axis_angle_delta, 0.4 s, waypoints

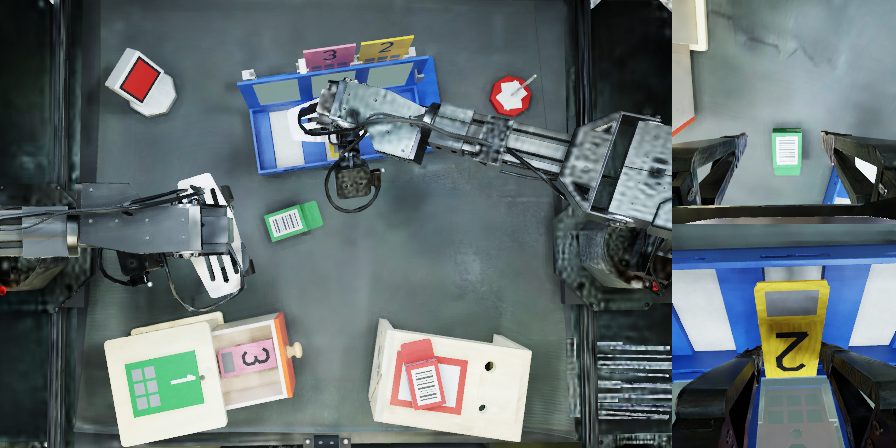R 199 -22 58, 15 1 -99, -14 99 -1, 44. L 16 130 116, -1 1 -100, 96 29 -1, 63. Camera -1 1 853, 5 -2 -100, 0 -100 2

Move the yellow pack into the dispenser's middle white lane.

right position: -0.1 0.3 0.4; rotation: 0.95 -0.21 0.22 0.9; gripper: 3.2
left position: 1.5 0.3 -0.9; rotation: -0.17 -0.42 0.89 0.9; gripper: 6.3
